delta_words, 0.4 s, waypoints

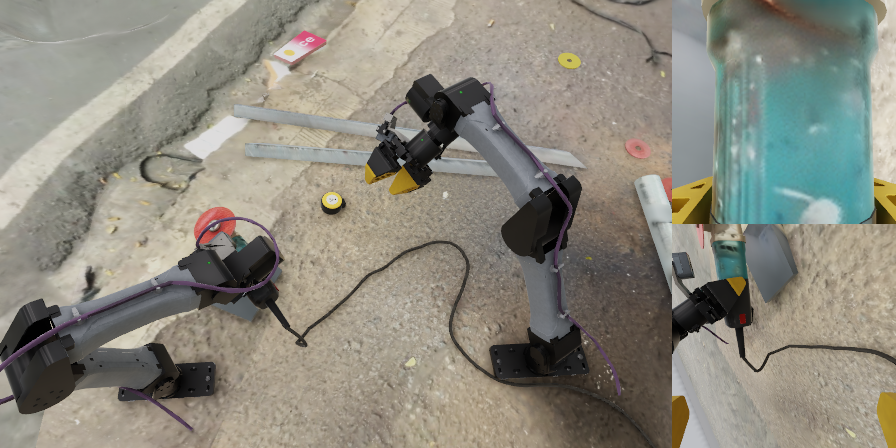R 90 716 460, -70 62 -36, 57 79 24, 93. L -196 844 317, -4 88 47, 75 -29 60, 61. Camera 945, -1 89 46, 100 1 0

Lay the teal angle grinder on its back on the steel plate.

L left 32 down 19 near 5 tipaway 1 ccw 3 tipleft 8 close 41
